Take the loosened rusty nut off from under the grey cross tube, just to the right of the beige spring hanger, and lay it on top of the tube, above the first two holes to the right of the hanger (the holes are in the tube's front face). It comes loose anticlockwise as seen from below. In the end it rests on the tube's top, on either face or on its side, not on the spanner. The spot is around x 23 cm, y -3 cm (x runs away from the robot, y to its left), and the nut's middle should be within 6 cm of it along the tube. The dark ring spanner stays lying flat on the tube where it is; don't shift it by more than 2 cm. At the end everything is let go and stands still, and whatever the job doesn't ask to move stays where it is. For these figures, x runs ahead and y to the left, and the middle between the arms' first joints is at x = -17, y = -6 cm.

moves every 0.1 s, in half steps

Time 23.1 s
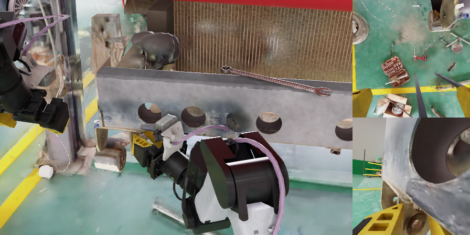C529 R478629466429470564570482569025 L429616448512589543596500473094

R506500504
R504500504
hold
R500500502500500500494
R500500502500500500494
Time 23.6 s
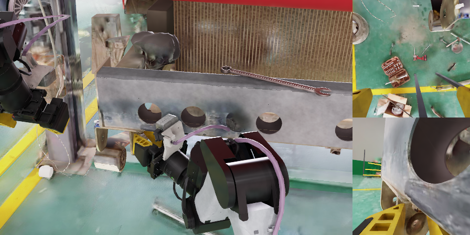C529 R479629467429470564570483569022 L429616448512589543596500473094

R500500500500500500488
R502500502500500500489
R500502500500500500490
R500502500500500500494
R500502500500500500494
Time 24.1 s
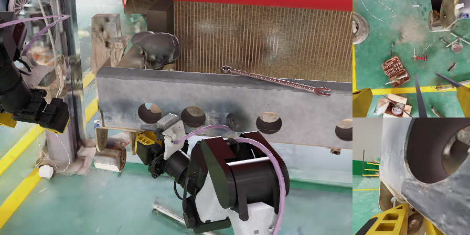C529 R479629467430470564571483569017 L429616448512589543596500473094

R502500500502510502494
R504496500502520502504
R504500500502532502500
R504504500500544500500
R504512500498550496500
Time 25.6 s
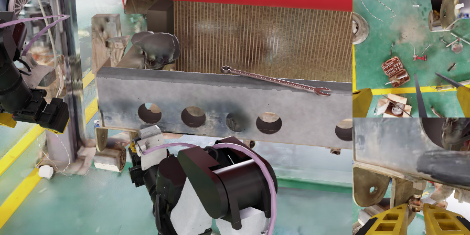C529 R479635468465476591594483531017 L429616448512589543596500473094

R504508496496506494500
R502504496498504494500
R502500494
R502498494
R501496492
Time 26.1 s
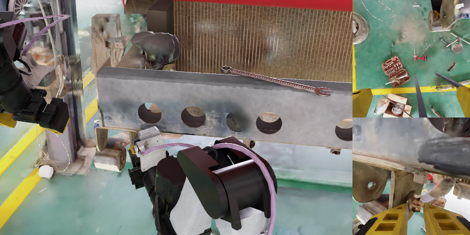C529 R479636468466479592594482530017 L429616448512589543596500473094

R499494492
R499492492
R501492492
R501492492
R501492492
R499492492
R499492492
R501492492
R499492492
R499492492
R499492492
R501492492
R501492492
R501492492
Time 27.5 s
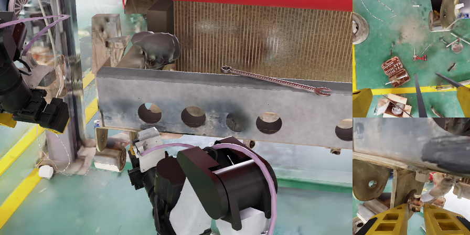C529 R479637468466480592593481530017 L429616448512589543596500473094

R502492494
R502492496
R502490496
R502492496
R502492496
R509492481500502502500
R514492469496504502500
R524484446488508507500
R533474431485512511500
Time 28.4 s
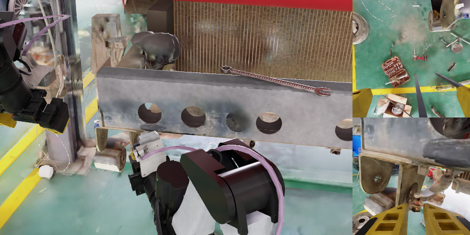C529 R480636462467484593594482530017 L429616448512589543596500473094

R539472427483514513500
R545456431479518516500
R549446434473524516500
R547424456473526514500
R541414479475526512500
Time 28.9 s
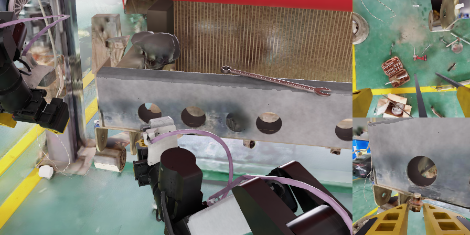C529 R487618447477486596597495523017 L429616448512589543596500473094

R533418506474526506500
R525420514474526500500
R523420512476524498500
R525412510478522498500
R529408516480522497500
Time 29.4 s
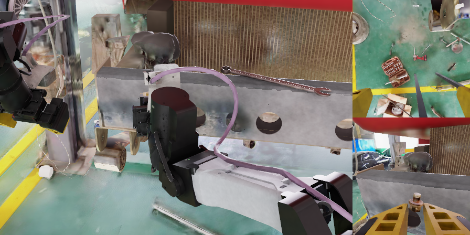C529 R490594449490493599599500510017 L429616448512589543596500473094

R530404524480522497500
R529440546478520496500
R525488564471518494500
R521534571469516490500
R517544561471512492500
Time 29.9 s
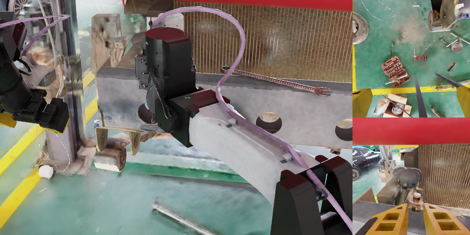C529 R494581457500503600600499500017 L429616448512589543596500473094

R513538541476508496500
R512526525480508501500
R509522517484506503500
R505524516486506503500
R507526518488506503500
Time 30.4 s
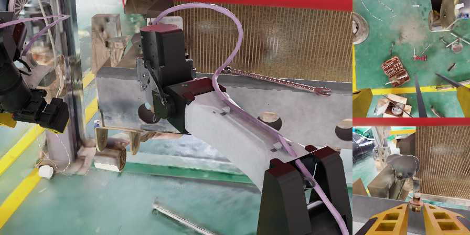C529 R495586460502515599600498498017 L429616448512589543596500473094

R507524520488506503500
R509520519490506503500
R509514517490506503500
R507508514494504504500
R505502512
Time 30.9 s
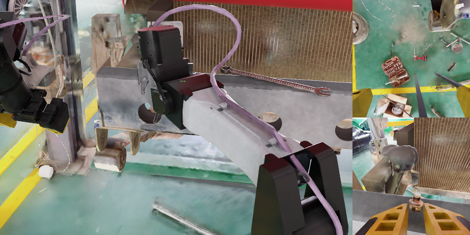C529 R496590462504521598600497496017 L429616448512589543596500473094

R505500510
R503498512
R503496512
R503496512
R503496512
R503496512
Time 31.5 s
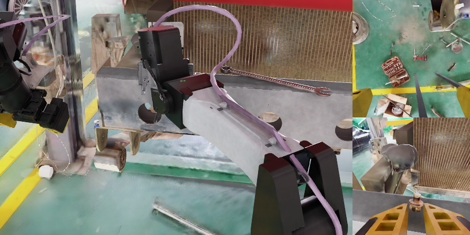C529 R496590462505522597600498496017 L429616448512589543596500473094

R503496510
R502496506
R500496502
R498494500
R498496500
R498496500
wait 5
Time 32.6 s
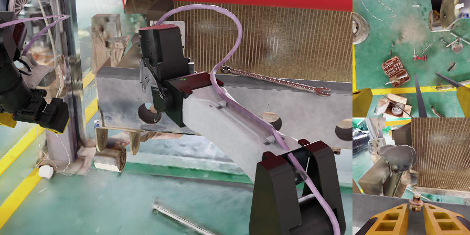C529 R496590463505522597600499495017 L429616448512589543596500473094

R498498500502500500526
R498498500502500500526
R498498500502500500516
hold
hold
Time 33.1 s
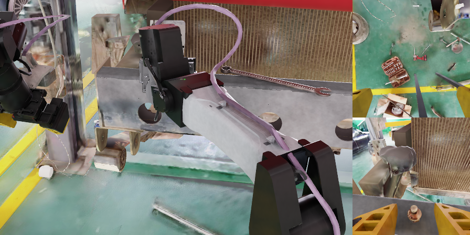C529 R496590463505521598600499495041 L429616448512589543596500473094

hold
R501492490
R500482478
R501466454
R501450430
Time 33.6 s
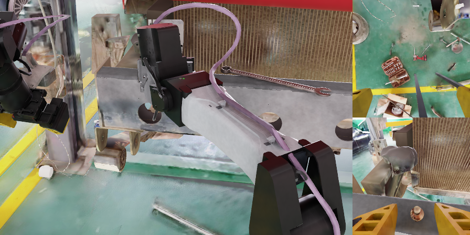C529 R495589461504521598600499496041 L429616448512589543596500473094

R506446423
R515452433
R522470450498506500500
R517488463496506498500
R512494469496506496500
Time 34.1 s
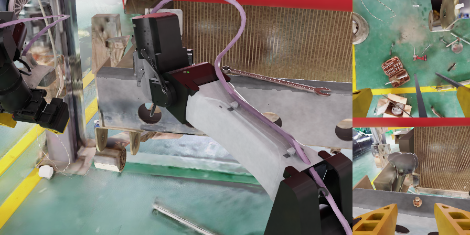C529 R494582452504520598600499496041 L429616448512589543596500473094

R512492467496504498500
R514486467
R515480465
R516478469
R514482475
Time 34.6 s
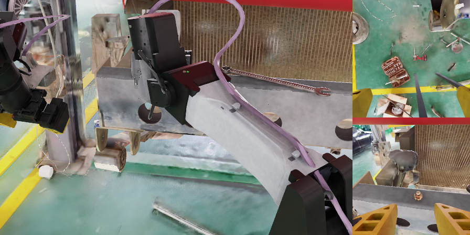C529 R494581449504521598600498496041 L429616448512589543596500473094

R515486481
R515490483
R513490483
R513490483
R513490483
R513488483
R513488483
R513488483
R513488483
R513488483
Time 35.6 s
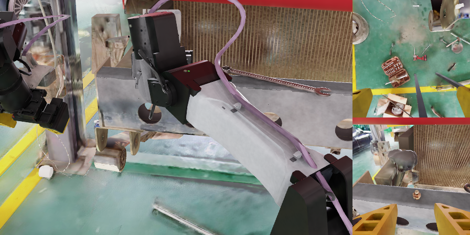C529 R494581449505522597600498496041 L429616448512589543596500473094

R511488485
R509490487
R507492489
R507492489
R507492491
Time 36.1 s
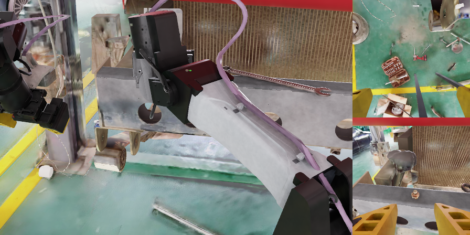C529 R495580448505522598600498495041 L429616448512589543596500473094

R508494493
R506496494
R506496494
R506496494
R506496494
R506496494
R506496494
R504498496
R502500496
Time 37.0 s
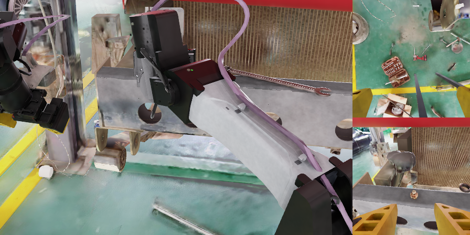C529 R495580447505521598600499495041 L429616448512589543596500473094

R502498498
hold
R504498498
R502500498
hold
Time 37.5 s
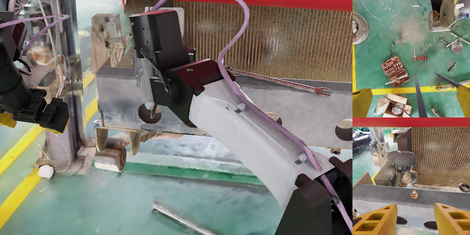C529 R495580447505521598600499495041 L429616448512589543596500473094

hold
hold
hold
hold
hold
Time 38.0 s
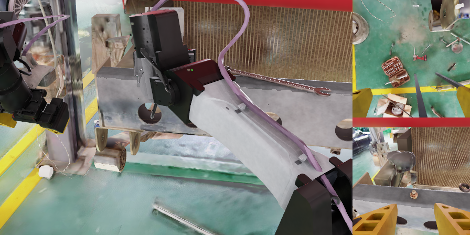C529 R496580447506521598600499495041 L429616448512589543596500473094

done
